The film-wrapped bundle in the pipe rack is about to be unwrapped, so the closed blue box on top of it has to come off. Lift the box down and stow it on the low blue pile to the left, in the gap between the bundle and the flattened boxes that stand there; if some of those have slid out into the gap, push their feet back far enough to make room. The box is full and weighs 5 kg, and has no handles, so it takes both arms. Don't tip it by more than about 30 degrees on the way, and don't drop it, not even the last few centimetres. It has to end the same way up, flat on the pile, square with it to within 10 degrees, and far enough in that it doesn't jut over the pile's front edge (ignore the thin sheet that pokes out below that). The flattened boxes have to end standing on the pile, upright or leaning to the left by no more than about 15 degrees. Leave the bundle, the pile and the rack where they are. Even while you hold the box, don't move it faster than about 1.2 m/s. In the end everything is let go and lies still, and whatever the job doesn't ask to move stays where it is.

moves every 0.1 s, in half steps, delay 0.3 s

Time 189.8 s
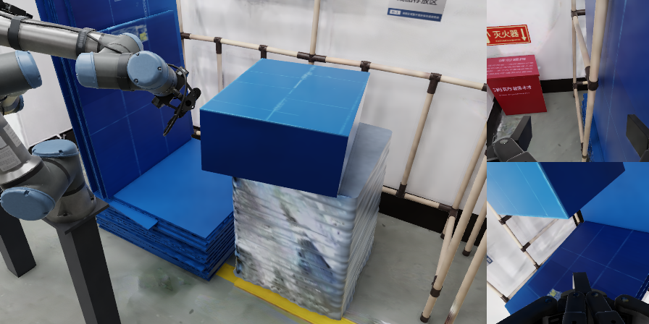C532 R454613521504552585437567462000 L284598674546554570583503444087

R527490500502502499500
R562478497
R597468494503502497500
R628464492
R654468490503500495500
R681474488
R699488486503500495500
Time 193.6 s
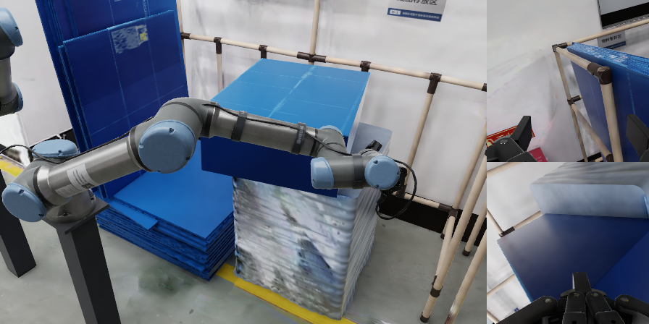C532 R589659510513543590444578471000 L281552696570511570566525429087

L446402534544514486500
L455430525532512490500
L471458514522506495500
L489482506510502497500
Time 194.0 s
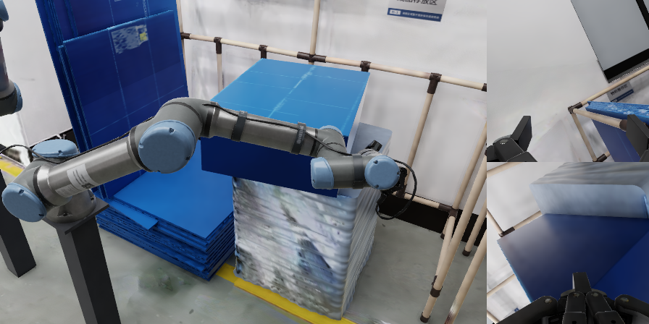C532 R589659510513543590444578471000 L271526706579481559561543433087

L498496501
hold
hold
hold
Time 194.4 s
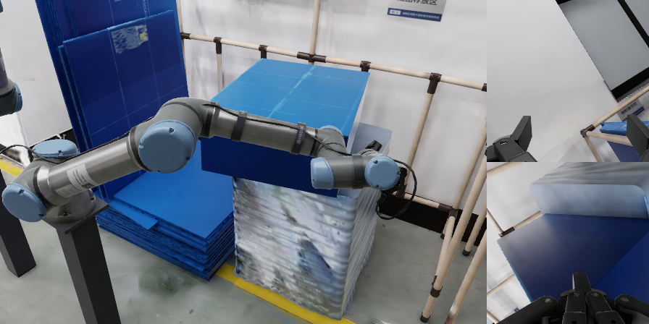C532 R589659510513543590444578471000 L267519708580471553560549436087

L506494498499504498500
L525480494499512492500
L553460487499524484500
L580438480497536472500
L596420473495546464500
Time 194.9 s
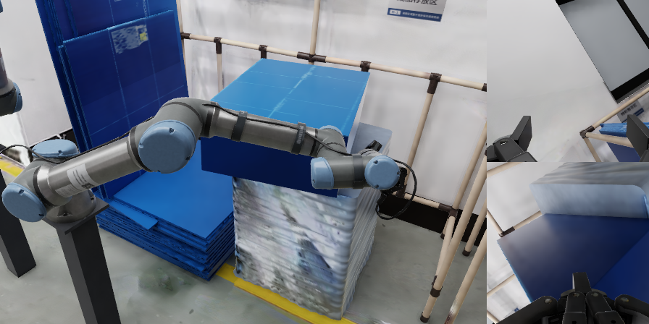C532 R589659510513543590444578471000 L267518708580470551559548435087

L612404468490554455500
L619394464486562450500
L624390462478566444500
L625390464473568443500
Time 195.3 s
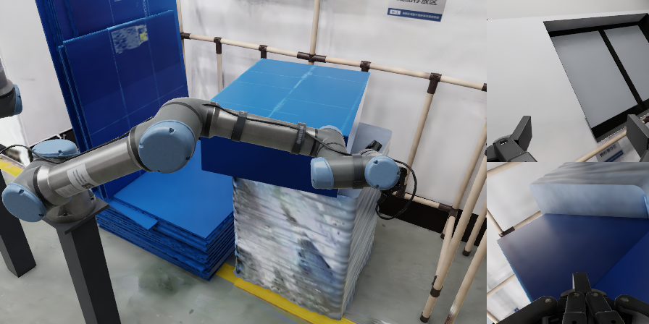C532 R589659510513543590444578471000 L282507704583456533550536421087

L628394467466568442500
L631404475463568443500
L634420480455566445500
L641436482450562451500
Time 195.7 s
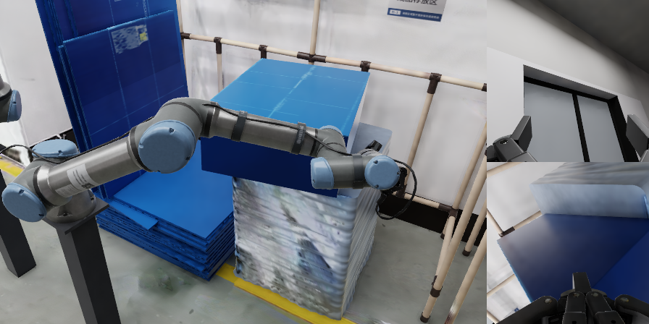C532 R589659510513543590444578471000 L304487698572431508521510403087

L649454479446558456500
L654472475446552463500
L654490469447548471500
L650506462448542477500
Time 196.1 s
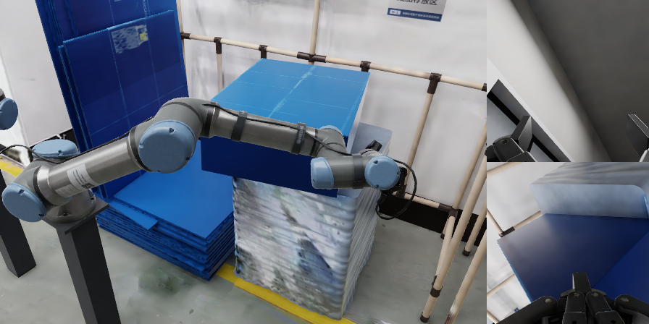C532 R589659510513543590444578471000 L329473694547412507479481404087

L639516455453536484500
L623522452459528490500
L603522454467522494500
L578520462475516495500
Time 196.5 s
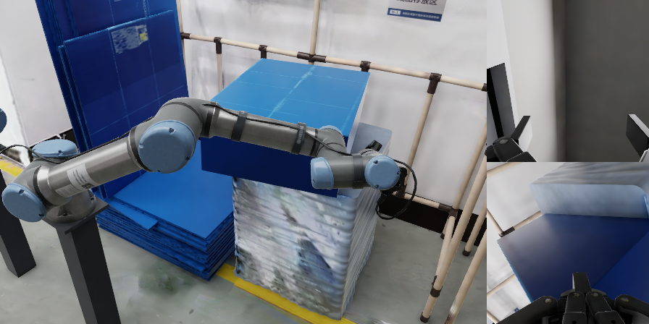C532 R589659510513543590444578471000 L357471688535410526448459425087

L546512474485510499500
L519506488494504500500
L505500496
hold
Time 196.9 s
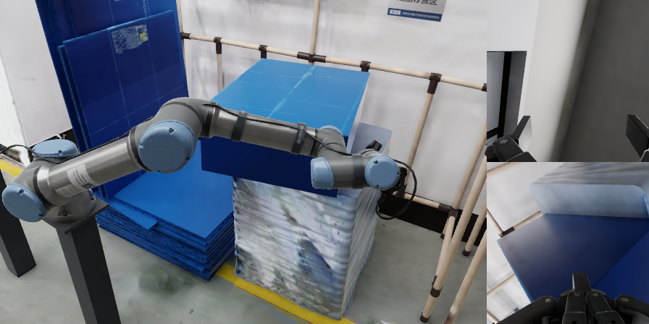C532 R589659510513543590444578471000 L374475680535415539437448442087

hold
hold
hold
L522522503496502501500
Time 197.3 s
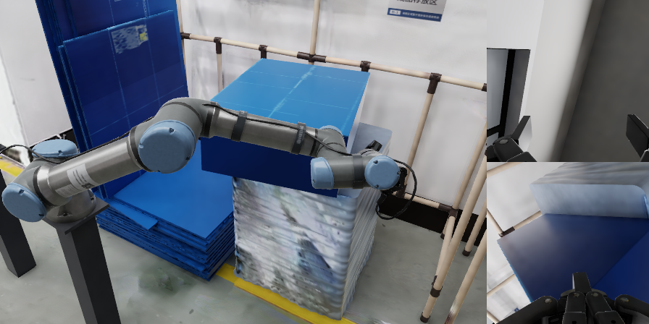C532 R589659510513543590444578471000 L376476679536416540437447444087

L583582509483508507500
L671676502468516517500
L752778473453524530500
L684708470465518522500
L703760426462518531500
L618658449478510518500
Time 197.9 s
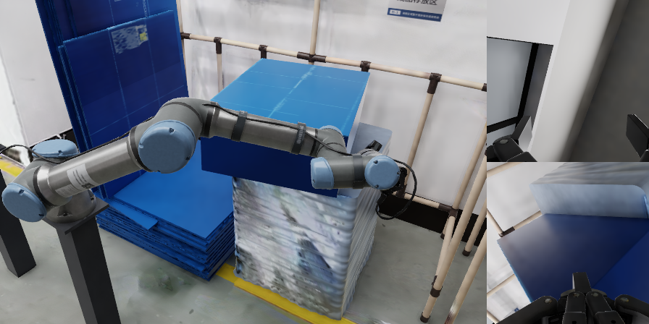C532 R589659510513543590444578471000 L395495679544424548437436456087

L702804370464520539500
L608680419480510523500
L672832318468518544500
L585688393483510525500
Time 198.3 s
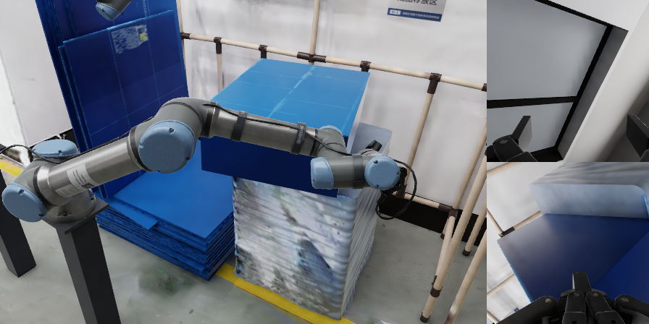C532 R589659510513543590444578471000 L429537668560444556446419478087

L624832285476518548500
L556686379488510527500
L568816274484516549500
L523672377494508527500
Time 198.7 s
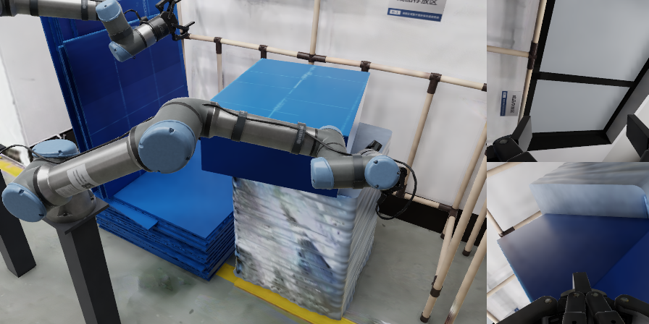C532 R589659510513543590444578471000 L453584643575467557463407496087

L517780286491512545500
L484762301496510541500
L485726322497510537500
L471658379500508527500
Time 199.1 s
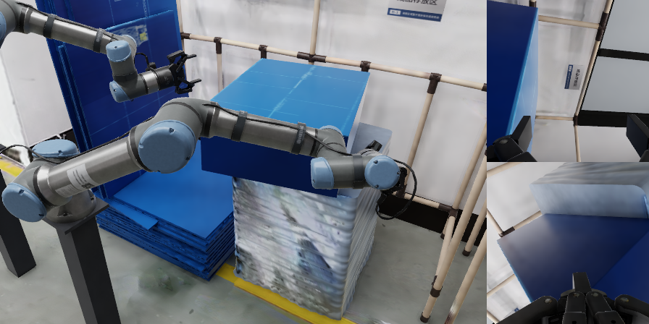C532 R589659510513543590444578471000 L462628611584491553486401505087

L475600424502506518500
L479584435500504515500
L493522485
hold
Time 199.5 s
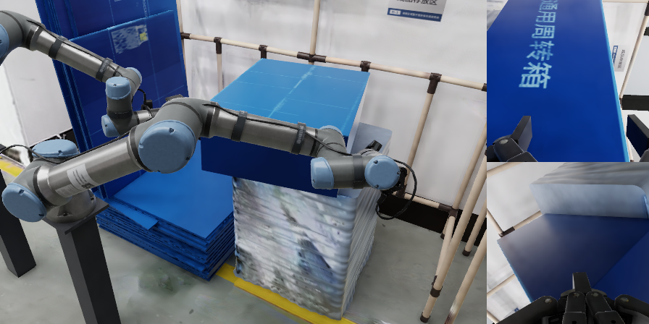C532 R589659510513543590444578471000 L459664583587509548507400506087

hold
hold
R501504510499498498500 L504496499500500500460
R503508522 L507490496500500500460
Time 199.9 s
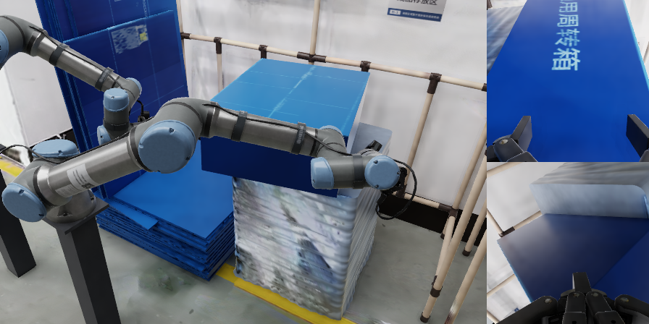C532 R589659510513543590444578471000 L457671578587513547511401506087

R504508524 L507490496500500500460
R502508525500498500500 L507490496500500500460
R502510525500496500500 L509490495500500500460
R501508523 L509490495500500500460
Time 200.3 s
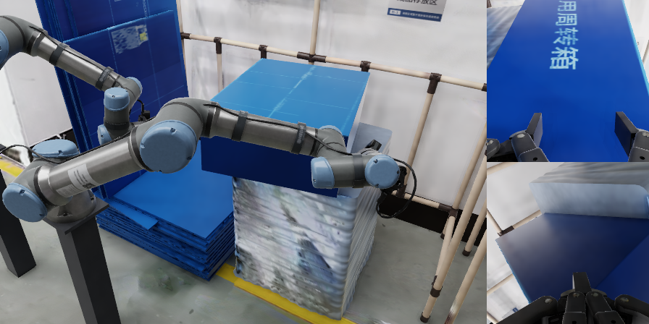C532 R589659512513543590445578471000 L458670577587513547511401506062

R503506522500496500500 L508492498500500500470
R501506523 L508492498500500500485
R502506525 L510490497500500500495
R499506523500498500500 L510492497
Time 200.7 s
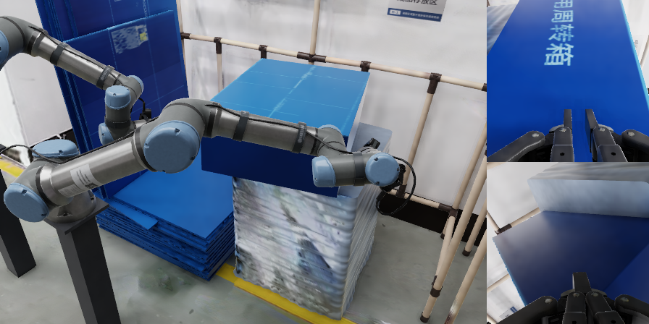C532 R590661516511543590446578470000 L460668577587513547511401506010

R499504521 L510494499
R498504520 L508496499
R499504517500498500500 L508496499
R499500511 L504498501
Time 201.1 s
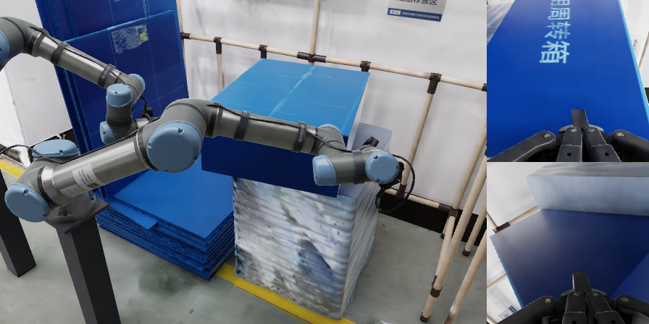C532 R590662520510543590446578469000 L461666576587513547511401506000

R499500509 L506498500
R497502509 L506498500
R495502512 L507498502
R497498511500498500500 L507500502
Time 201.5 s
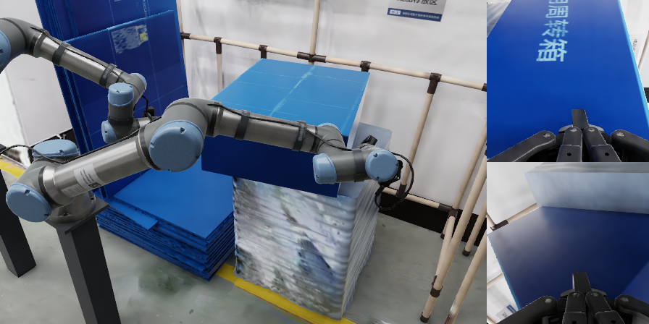C532 R590662523509543590447578468000 L462666576587513547511401506000

R497496509 L505500503
R499496509 L505500503
R497502509 L505500503
R498496507 L504500501
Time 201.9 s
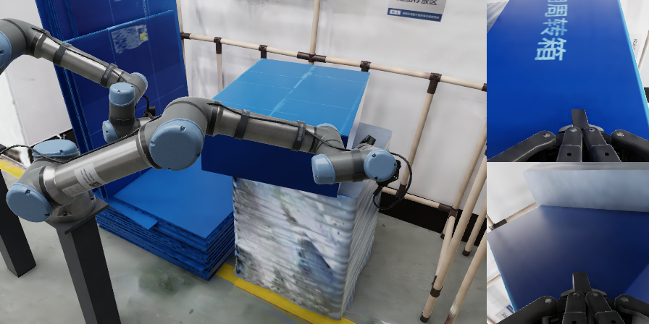C532 R589663525508543590447578468000 L464665576587513547511401506000

R497498503 L504500501
R496496501 L504500501
R494496502 L506500498
R494494502 L506500498
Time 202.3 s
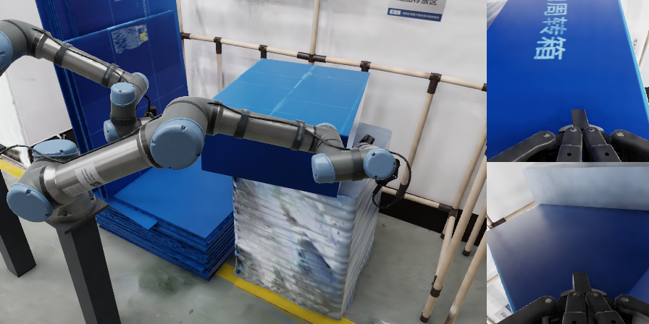C532 R589663527508543590447578468000 L464665576587513547511401506000

R494494502 L506500498
R496496501 L504500499
R494496502 L504502499
R494496502 L504502499
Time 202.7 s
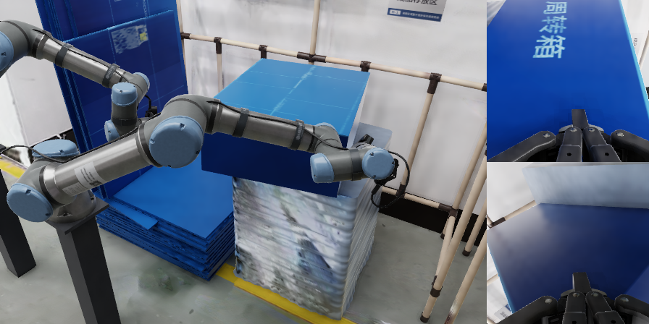C532 R588663527508543590447578468000 L465665576587513547511401506000

R496496501 L504502499
R496496501 L504500499
R496496501 L506500498
R494496502 L506500498
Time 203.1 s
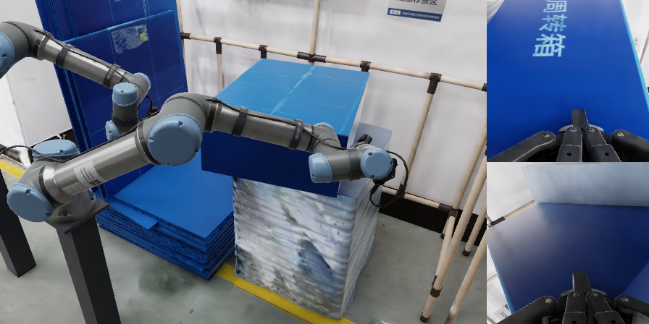C532 R587663527508543590447578468000 L466665576587513547511401506000

R494496502 L506500498
R496496501 L503500497
R498496501 L503500497
R500496500
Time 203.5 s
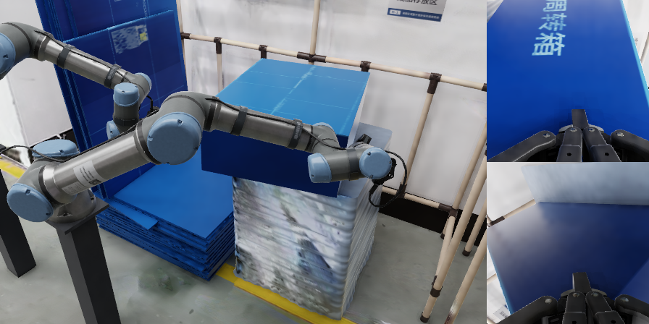C532 R587664527508543590447578468000 L467665575587513547511401506000

R500496500
R500496500
R500496500
R500496500
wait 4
R499498503 L503500497
R497498503 L505500496
R494498502 L503500497
R494500500
R492500496501500502500 L500500500
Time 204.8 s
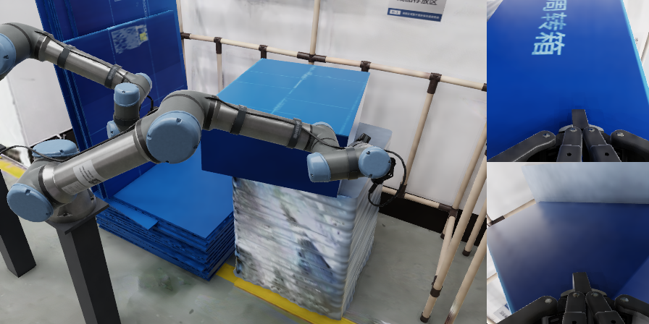C532 R586663527508543590447578468000 L467665575587513547511401506000

R494500494503500503500 L498500501500504500500
R489502491 L496500501
R486502490502500506500 L496498501
R481504487502500506500 L495496504498504501500
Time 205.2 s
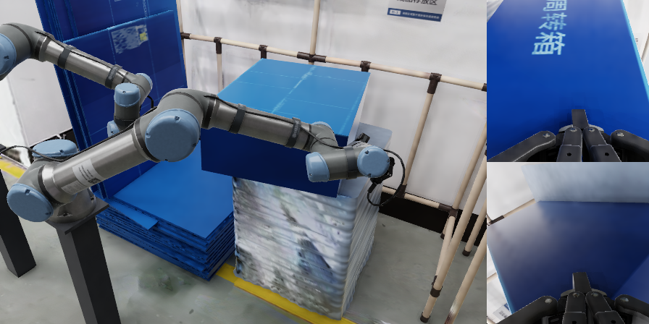C532 R585663527508543590447578468000 L467665575587513547512401506000

R480504483502500508500 L493496504
R475504483502502508500 L491496505498506501500
R475504481501502508500 L492494507500506500500
R472504480501502508500 L492494507500508500500
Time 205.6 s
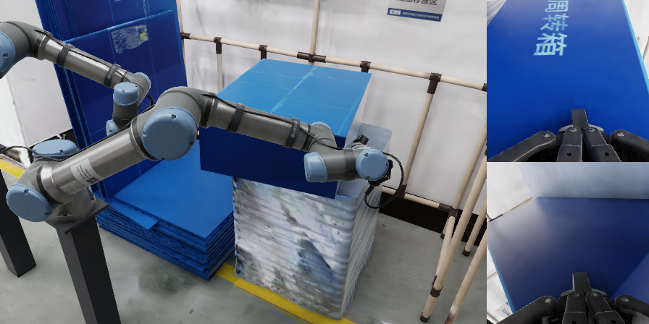C532 R583663525507542591445577469000 L466666576588514546512401506000

R473504481502502508500 L492494507500506500500
R473504481502502508500 L492492507498506501500
R473504481502502508500 L492492507498506501500
R471504482502500508500 L492492507498508501500
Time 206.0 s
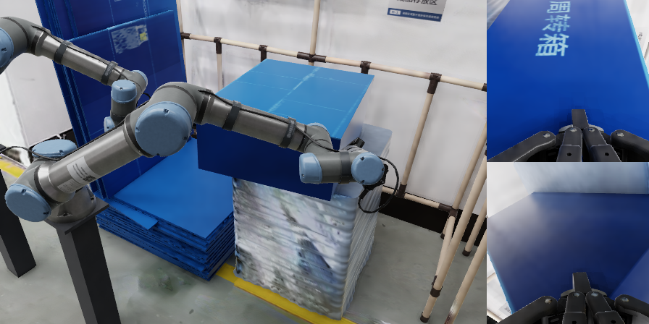C532 R579663521506541591441575470000 L464666578589515543514401506000

R471502482503502510500 L492492507499506498500
R471502482503502510500 L492492507500506500500
R471504482503502510500 L492492507
R471504482502500508500 L492492509500506500500
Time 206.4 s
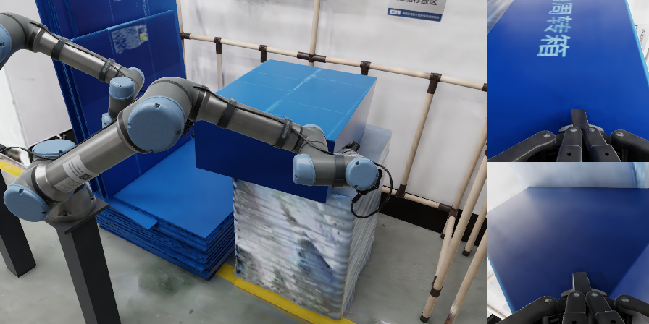C532 R574663518505540591438573471000 L462666580590516540515401506000

R472504484502500508500 L492492509500506500500
R472504484501502508500 L492494509498508501500
R470504485501502508500 L492494509498506501500
R470504485501502508500 L492494507498506501500
